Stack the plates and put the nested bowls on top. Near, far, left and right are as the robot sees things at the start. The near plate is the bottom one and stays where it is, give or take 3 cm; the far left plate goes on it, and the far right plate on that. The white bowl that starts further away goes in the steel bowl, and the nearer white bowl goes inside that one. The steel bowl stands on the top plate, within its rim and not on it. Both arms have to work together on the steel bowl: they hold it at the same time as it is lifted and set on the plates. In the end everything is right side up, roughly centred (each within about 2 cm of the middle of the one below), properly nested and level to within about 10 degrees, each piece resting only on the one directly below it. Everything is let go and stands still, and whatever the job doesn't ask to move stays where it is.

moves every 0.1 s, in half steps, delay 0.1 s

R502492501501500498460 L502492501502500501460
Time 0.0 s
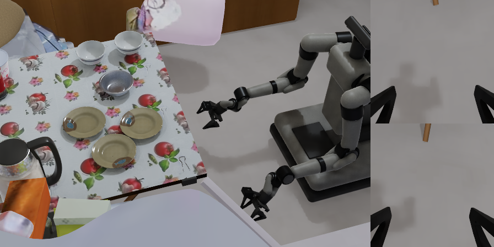C547 R512999721423563489469478592089e628955747 L558999586435567464473523593089e666956632

R506488500501498496460 L504484501504500501460
R508470501499496496460 L510466501508498501460
R513462504500494494472 L515458505513498500466
R513454504501494492488 L517450505515498500482
R516456509501494490500 L520448504515498500494
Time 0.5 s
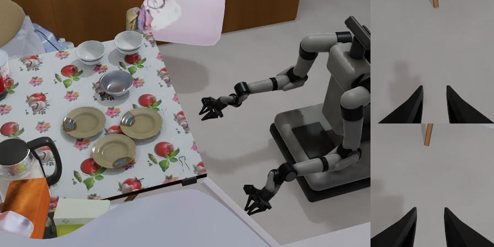C547 R513998720425565488466478591029e628955750 L560999586435569468472517594023e669956631

R515452511499494491500 L520448504515498500500
R513446511501494492500 L519448506515498500500
R512448510501496492500 L518448508515498500500
R511446506501494492500 L518446508514498502500
R508440507500494494500 L519446506514500502500
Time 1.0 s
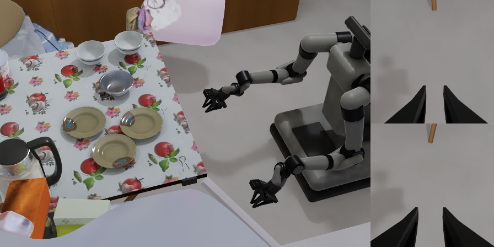C547 R517986722431571485460481590027e627952755 L565989586435572475469506595019e671956630

R510442507501494492500 L518448508515500500500
R510444507501494492500 L518446508515498500500
R510442507500494494500 L517444507516498501500
R510442507500494494500 L512438508516498503500
R511444506501494492500 L510438507513498504500
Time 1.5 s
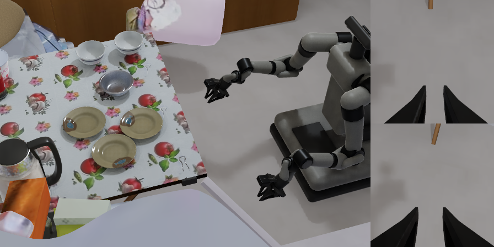C547 R519971724436575482455484588027e623948760 L571977586436575483467494594019e671956629

R511442506501494492500 L512440510515500505500
R508438507500494494500 L514442509516500503500
R508440507500494494500 L513440506514498502500
R511442506501494492500 L513438506512498502500
R511442506501494492500 L520442498513498500500
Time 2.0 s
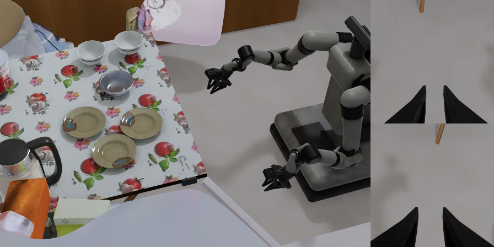C547 R522958725443579479450487586027e617940765 L575962589434575493467480592019e667953626

R510440507502494494500 L521448492512500502500
R507458511 L513464500509498497500
R505454512502498494500 L514460502508496494500
R508444509501496492500 L520454504510500501500
R511462506500496494500 L515460505509496497500
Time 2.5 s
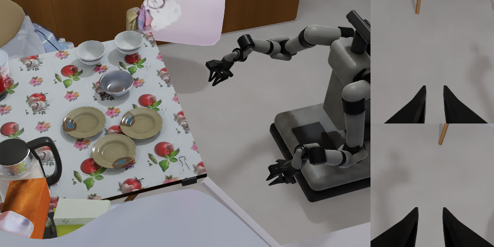C547 R524946726447581476446489583027e615927769 L578952588433574498466472590019e669943623

R509456505502496494500 L515458507512496495500
R513448504501496492500e499414523 L515448507514502502500
R511464506501498492500e503420524 L514460502510498495500
R505454510504498495500 L514460502511496493500
R513448506502494492500 L517452506513500500500
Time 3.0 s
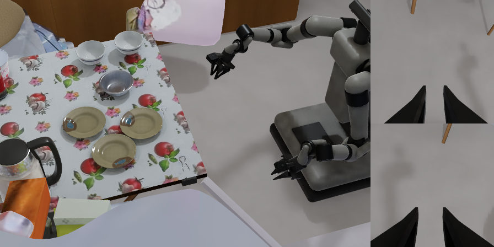C547 R525937727451584475444491582027e615912773 L581942588433574504466464587019e672932623

R511462504500496494500 L516460503509496497500
R511458504500496494500 L516458503509496492500
R514450502501494492500 L518452504513500500500
R513466504501496492500e502418520 L513460504510496495500
R513462504501496492500e500414521 L516460501509494492500
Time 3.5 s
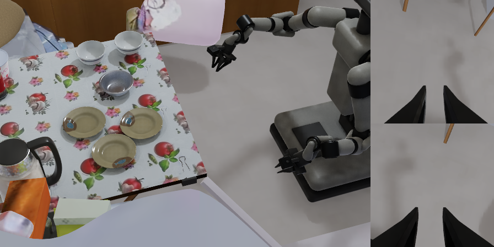C547 R527926728455585473440493580027e615897776 L584932588432572510466456583019e674920624

R514450509503496490500 L517452505513500500500
R510460507502496492500 L515460505512496495500
R511458504501496492500 L516458501509496492500
R516450503501494492500 L520452504511500499500
R511462506502496494500e500412519 L515462505510496495500
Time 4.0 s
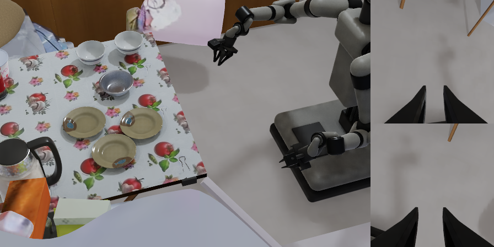C547 R529917728460587473438496578027e615880779 L587923589432571515465449579019e676908625

R513460504501496492500e498406520 L516458501511494493500
R515450511501496490500 L517452505513500500500
R505454510 L513460504510498495500
R506452506502498494500 L516458501509496492500
R515450505501496490500 L518450502513498500500
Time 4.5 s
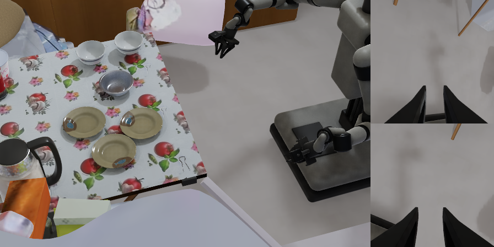C547 R531908729464589471435498576027e615862782 L591914589432570520463443574019e678896625

R513462506501496492500e500410513 L515460505509496497500
R510456507502496494500e498404514 L516460501508496494500
R513446511502496492500 L517452506513500500500
R507454511 L515462505511498497500
R508454507500498494500 L516458501510496495500
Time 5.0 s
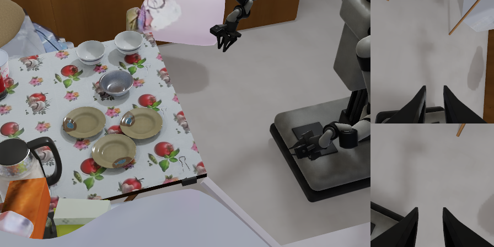C547 R533898730470591471432501574027e615845784 L594904589431568525463437568019e680884625

R515452505501496492500 L517448506512498495500
R518440510501494490500e497404510 L522442503514500502500
R511458510502496492500e498414506 L517458499508496494500
R506452508500498494500 L516460503509496492500
R513446506501496492500 L519450506513500500500
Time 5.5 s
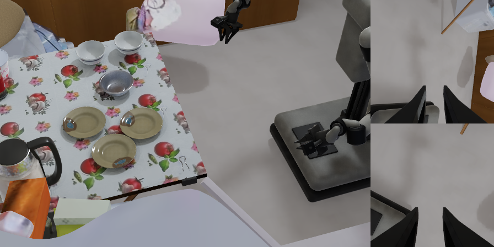C547 R535889731476592470430505571027e614828785 L597894589430565530462431562019e683871625

R511458506500496494500 L515460507511498497500
R507454511501498496500 L516460501508496494500
R514448509501496492500 L518448504512498495500e522432490
R518438508501494490500 L522438505516498497500e627366398
R515436511503494490500 L525438500514496496500e651344370
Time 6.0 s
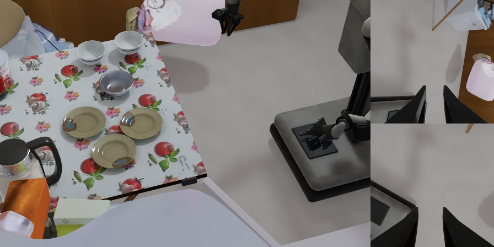C547 R538878731482593468428509569027e614814786 L600884590429561536463424554019e687857623

R511436512502496492500 L532446504514498490500e630354384
R515438507501496492500 L532450517518500489500e578372426
R517442507501494490500e497416503 L529452515515502492500e531414474
R517438507501494490500e497402501 L525444508516498497500
R509428511500496494500 L522440503513500504500
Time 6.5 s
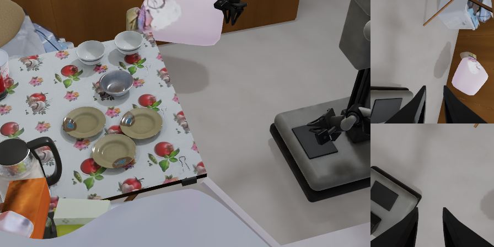C547 R542865732491595469425514565027e613800787 L606870590430558542460420544019e706834607

R503448511 L513458500511496497500
R507454511502498494500 L510452501511496497500
R518452508501496490500 L516444503511500504500
R513462504501498492500 L514456502511498499500e512426495
R507454504501498496500 L511456504511496497500e513422492
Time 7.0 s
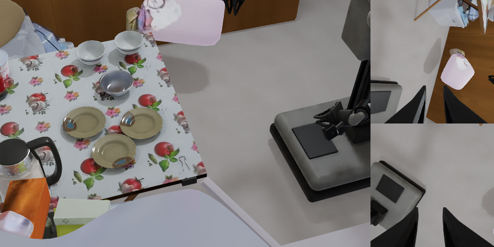C547 R543853734495595468424517562027e613784787 L610860591429553546461415536019e706825610

R513452506501496492500 L518454504512496495500
R514458502499496491500 L516456503511496497500
R505462504 L511464504509498497500
R506478502 L505478504507498498500e507450492
R507492498 L503488505e507468492
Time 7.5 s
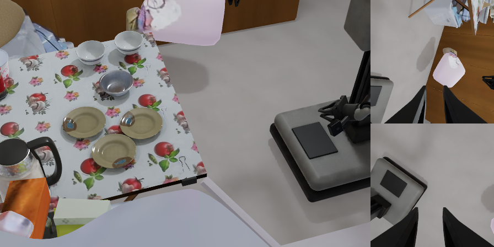C547 R544844735498595469423518561027e613773787 L612852590428550548459414530019e708813609

R509504499
R509508499
R509508499
R507508498
R504506499
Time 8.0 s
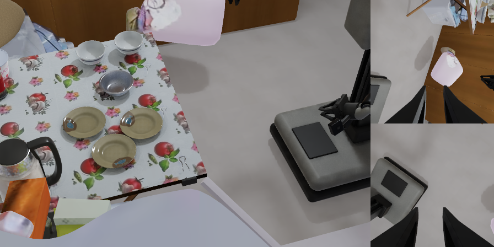C547 R544843735499595469423519561027e613771787 L612851591428550549459413529019e708810609

hold
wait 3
B505500500
B510500500
B515500500
B518499500
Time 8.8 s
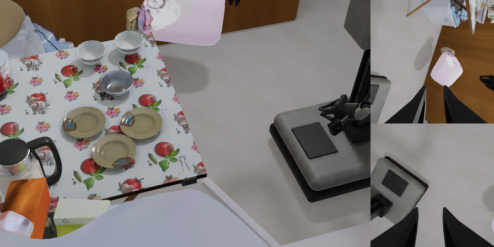C547 R543844735499595469423519561027e612772786 L611851590428550549459413528019e707810609

B519499500
B519499500
B519499500
B519499500
B519499500
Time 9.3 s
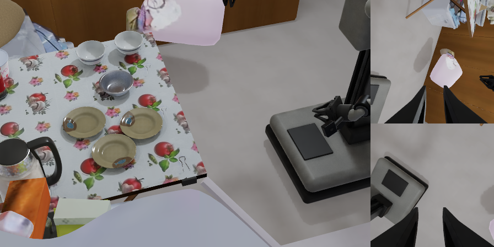C547 R538844733499595469423519561027e606772785 L606851589428550549459413528019e702810607

B519499500
B519498500
B519498500
B519498500
B519498500
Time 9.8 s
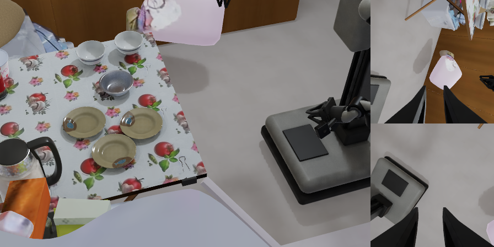C547 R532844732499595469423519561027e600772783 L600851587428550549459413528019e696810605

B519499500
B519499500
B519499500
B519499500
B519498500
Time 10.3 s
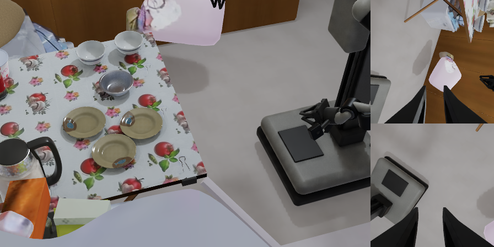C547 R526844730499595469423519561027e594772781 L594851585428550549459413528019e690810604

B519498500
B519498500
B519498500
B519499500
B519499500
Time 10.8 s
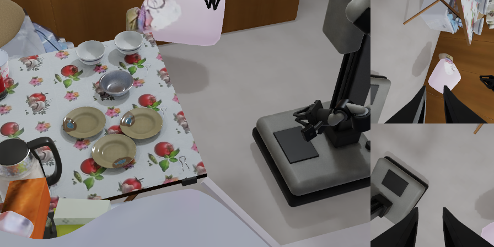C547 R520844728499595469423519561027e589772780 L588851584428550549459413528019e684810602

B519499500
B519499500
B519498499
B519498500
B519498500
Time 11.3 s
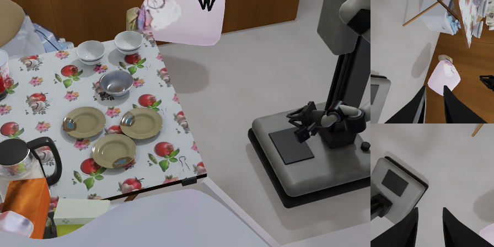C547 R515844727499595469423519561027e583772778 L583851582428550549459413528019e679810600

B519498500
B519499500
B519499500
B519499500
B520499500
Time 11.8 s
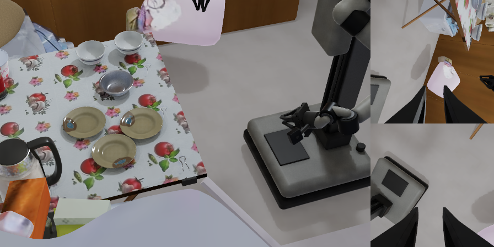C547 R509844725499595469423519561027e577772776 L577851581428550549459413528019e673810599

B520498500
B520498500
B519498500
B519498500
B519499500
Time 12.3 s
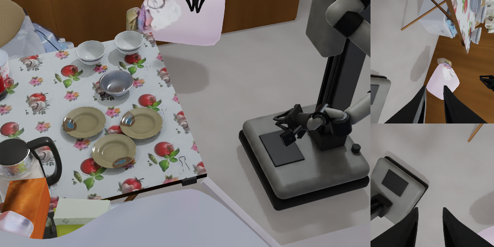C547 R503844723499595469423519561027e571772775 L571851579428550549459413528019e667810597

B519499500
B519499500
B519499500
B519498500
B519498500
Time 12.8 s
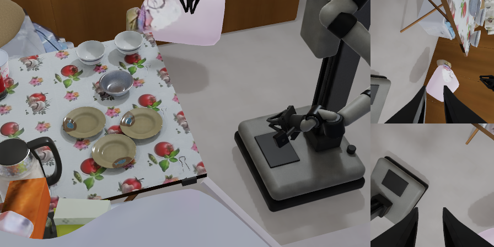C547 R497844722499595469423519561027e565772773 L565851577428550549459413528019e661810595

B519498500
B519498500
B519499500
B519499500
B519499500
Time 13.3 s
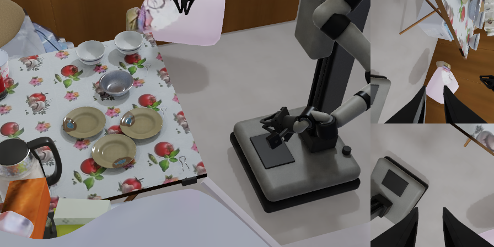C547 R491844720499595469423519561027e560772771 L559851576428550549459413528019e655810594

B519499500
B519498500
B519498500
B519498500
B519498500
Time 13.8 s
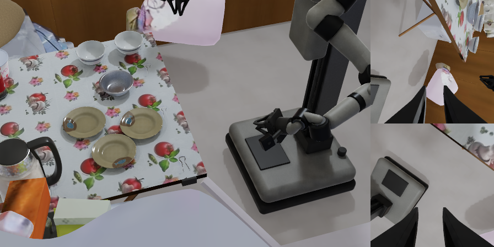C547 R486844718499595469423519561027e554772770 L554851574428550549459413528019e650810592

B519499500
B519499500
B519499500
B519499500
B519498500
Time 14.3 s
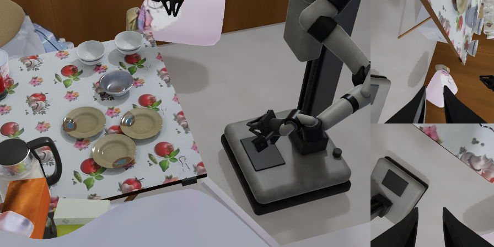C547 R480844717499595469423519561027e548772768 L548851572428550549459413528019e644810590

B519498500
B519498500
B519498500
B519499500
B519499500
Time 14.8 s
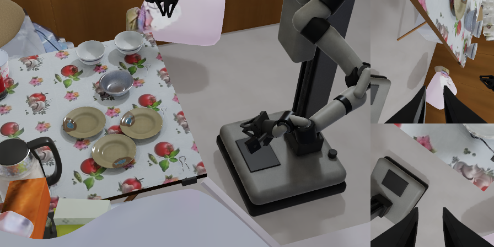C547 R474844715499595469423519561027e542772767 L542851571428550549459413528019e638810589

B520499500
B520499500
B520498500
B519498500
B519498500
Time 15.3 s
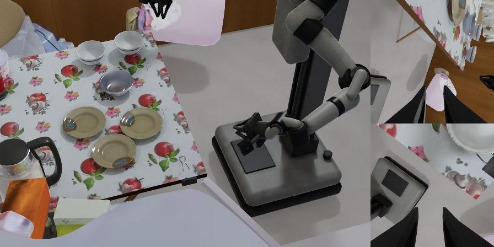C547 R468844713499595469423519561027e536772765 L536851569428550549459413528019e632810587

B519498500
B519499500
B519499500
B519499500
B519499500
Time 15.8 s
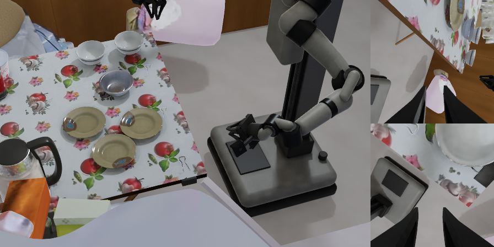C547 R462844712499595469423519561027e530772763 L530851567428550549459413528019e626810585

B519498500
B519498500
B519498500
B519499500
B519499500
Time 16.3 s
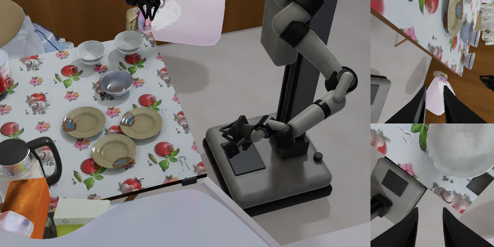C547 R456844710499595469423519561027e525772762 L524851566428550549459413528019e620810584

B519499500
B519498500
B519498500
B519498500
B519499500
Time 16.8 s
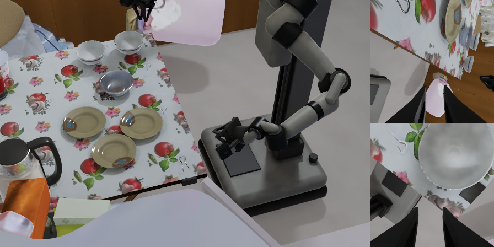C547 R451844709499595469423519561027e519772760 L519851564428550549459413528019e615810582

B519499500
B519499500
B519499500
B519498500
B519498500
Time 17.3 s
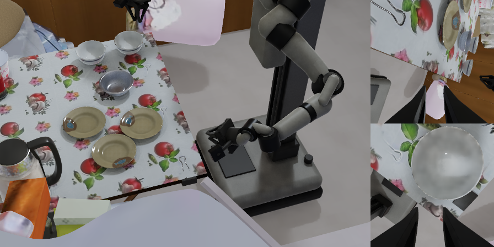C547 R445844707499595469423519561027e513772758 L513851562428550549459413528019e609810580

B519498500
B519498500
B519499500
B519499500
B519499500
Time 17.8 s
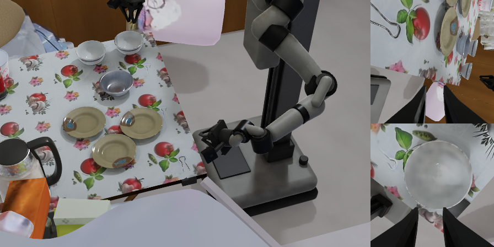C547 R439844705499595469423519561027e507772757 L507851561428550549459413528019e603810579

B519499500
B519498500
B519498500
B520498500
B520498500
